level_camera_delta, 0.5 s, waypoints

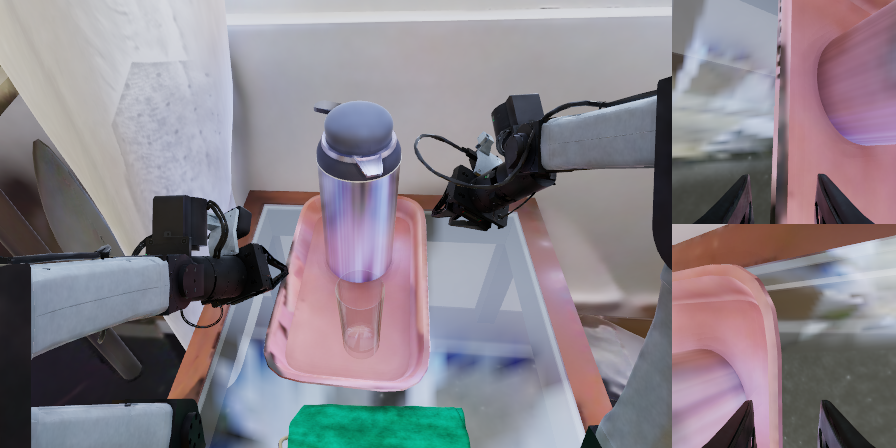R 161 480 497, -45 80 40, 84 53 -11, 33. L -128 498 395, 48 68 56, 84 -54 -7, 33. Camera 558, -4 70 71, 100 6 0

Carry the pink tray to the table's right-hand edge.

R456559521499499505499 L528542537504503497499
